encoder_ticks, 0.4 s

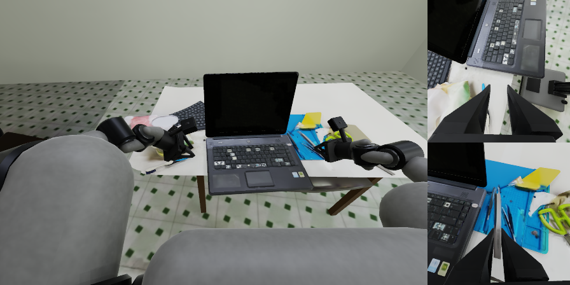R joints 21 73 19 -124 63 36 -7, 508 -342 63, 70 24 -68, 30 -95 -2, 13. L joints -13 76 -24 -133 25 24 -40, 458 136 104, 24 -63 -74, -96 -24 -11, 32. Torso joints 600. Base. Camera 64 59 551, 70 0 -72, 0 -100 0
2285,2873,2266,633,2761,2460,1972,13,1903,2911,1772,530,2336,2326,1588,32,600,0,0,2048

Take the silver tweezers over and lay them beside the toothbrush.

2292,2910,2256,591,2732,2438,1909,6,1810,2810,1692,530,2286,2380,1515,32,600,0,0,2048
